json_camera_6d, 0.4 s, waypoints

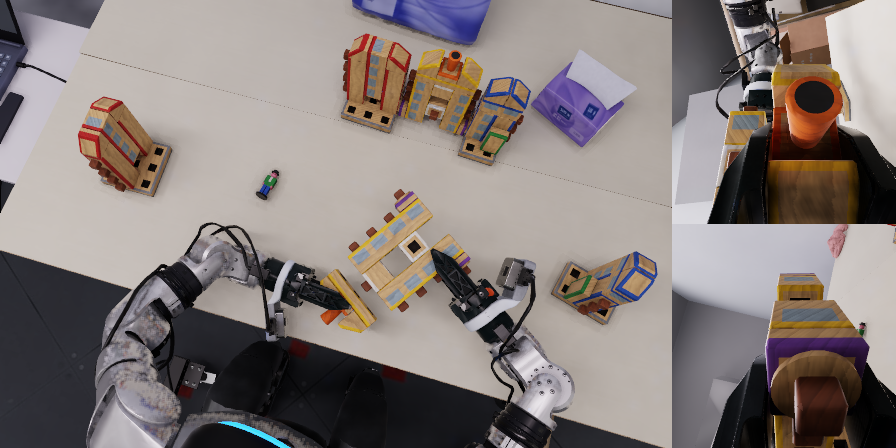R 139 45 713, -62 -77 15, 13 9 99, 31. L 14 119 768, 92 35 -16, 13 9 99, 31. Camera 857, 0 -29 -96
{"right": {"position": [0.139, 0.045, 0.713], "rotation": [0.771, -0.636, -0.045, 0.128, 0.085, 0.988], "gripper": 0.031}, "left": {"position": [0.014, 0.119, 0.768], "rotation": [-0.358, 0.933, -0.032, 0.134, 0.085, 0.987], "gripper": 0.031}}

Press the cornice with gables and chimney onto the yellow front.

{"right": {"position": [0.139, 0.045, 0.713], "rotation": [0.771, -0.635, -0.044, 0.126, 0.085, 0.988], "gripper": 0.000}, "left": {"position": [0.015, 0.114, 0.741], "rotation": [-0.353, 0.935, -0.041, 0.121, 0.089, 0.989], "gripper": 0.000}}
